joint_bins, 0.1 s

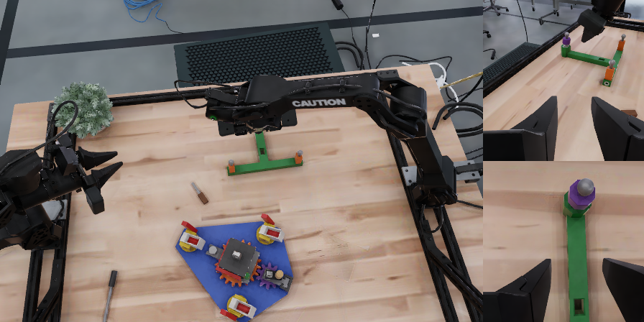R joints -18 124 102 -61 25 68, 214 -64 85, 43 -5 -90, 1 -100 7, 39. L joints 33 7 12 -22 3 0, 108 258 167, 45 -83 -32, -88 -48 0, 23. Camera -247 8 884, 41 -3 -91, -10 -99 -2

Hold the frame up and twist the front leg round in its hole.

144 123 110 137 144 144 128 128 128 128 128 128 128 72
